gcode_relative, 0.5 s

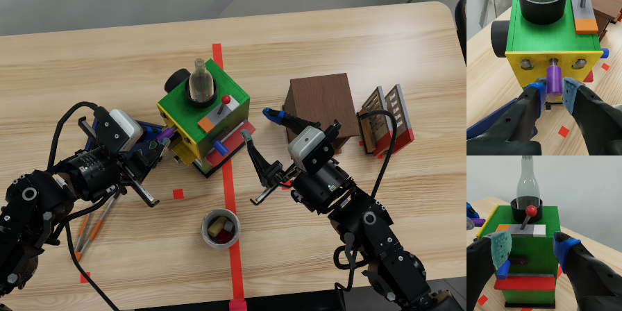R 346 -54 258, 79 61 -7, 61 -79 1, 38. L 351 90 214, 52 -69 -51, -80 -60 0, 14. Camera 149 0 813, 26 -3 -96, -10 -99 0

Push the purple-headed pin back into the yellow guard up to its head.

T2 G91 G1 X5.4 Y-7.8 Z-0.4 A-0.2 B0.0 C0.1 S0.0
